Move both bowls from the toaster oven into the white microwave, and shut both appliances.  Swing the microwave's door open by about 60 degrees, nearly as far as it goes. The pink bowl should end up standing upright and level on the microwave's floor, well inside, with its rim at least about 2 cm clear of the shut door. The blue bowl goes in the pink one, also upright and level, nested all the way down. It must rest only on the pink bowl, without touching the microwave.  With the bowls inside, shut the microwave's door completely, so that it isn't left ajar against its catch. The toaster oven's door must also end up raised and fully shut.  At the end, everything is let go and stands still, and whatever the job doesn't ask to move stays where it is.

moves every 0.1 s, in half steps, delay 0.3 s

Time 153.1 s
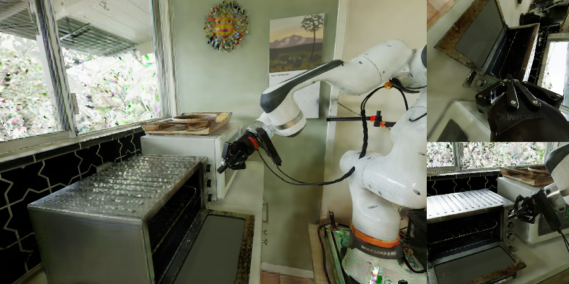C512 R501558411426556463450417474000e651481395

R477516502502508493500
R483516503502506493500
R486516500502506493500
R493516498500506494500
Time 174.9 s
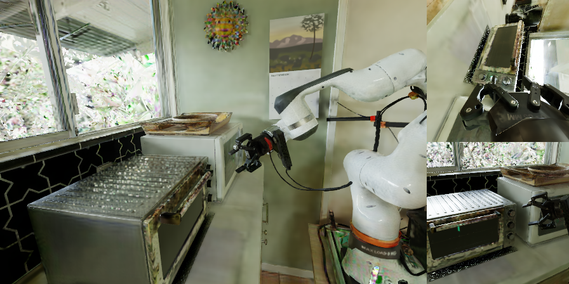C512 R514556421416537460467407485080e662487391

R537500478e529518447
R533504476
R527508476502498493500
R524510476502498493500
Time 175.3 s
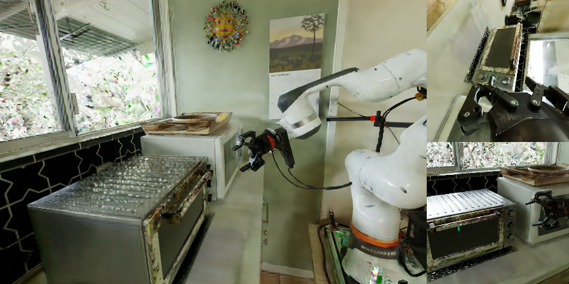C512 R517554421416536459467407485089e664488388

R523510475502498493500
R522510476
R520508481
R516502488
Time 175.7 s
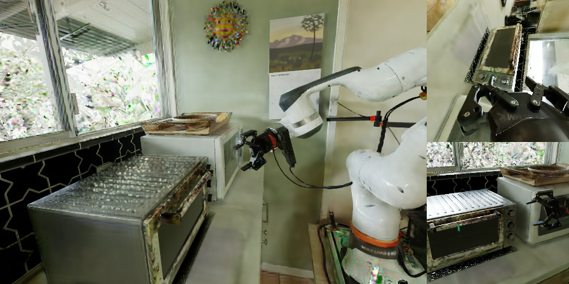C512 R518553421416537459467407485089e665488385

R510500493
R503498497
hold
R496502501
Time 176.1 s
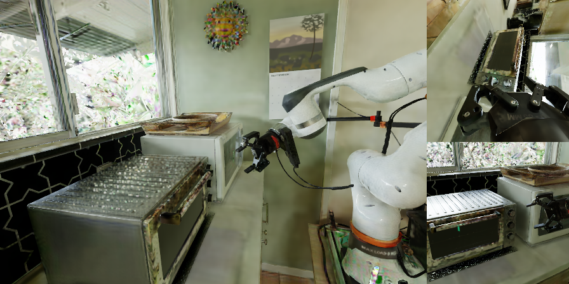C512 R521555418418539459464408484089e666489382

R497502503
R497502503
R497502503
R497502503
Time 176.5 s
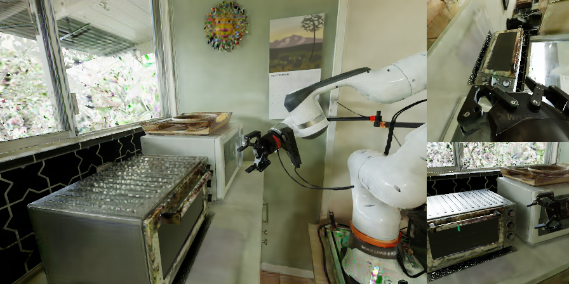C512 R521554418417539459465408484089e668490382

R497502503
R497502503
R497502503
R497502503
R497500503
R497498503
R496496501
R496496501
hold
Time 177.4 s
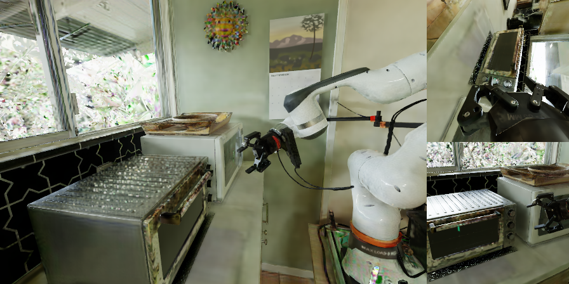C512 R521555418418539459464408484089e667490382

hold
hold
hold
hold
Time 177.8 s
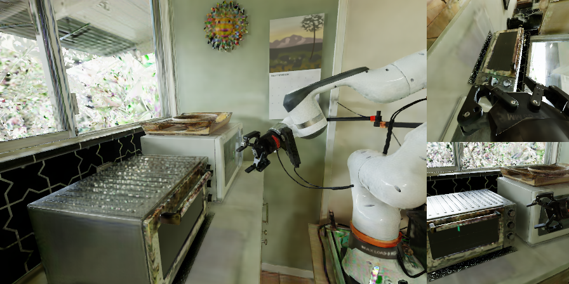C512 R521554418418539459464408484089e667490382

hold
hold
hold
hold
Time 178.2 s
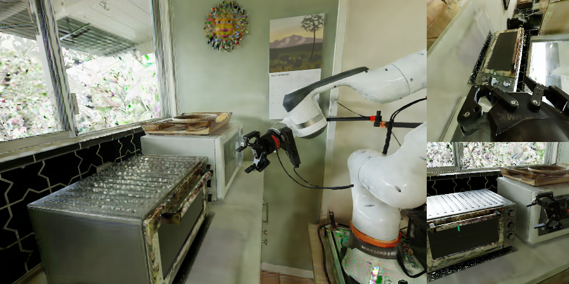C512 R521554418418539459464408483089e667490382

hold
hold
hold
hold
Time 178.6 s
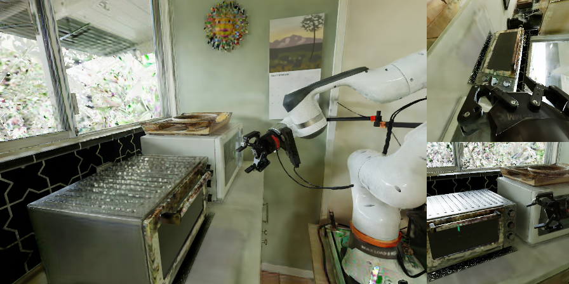C512 R521554418418539459464408483089e667490382

hold
hold
hold
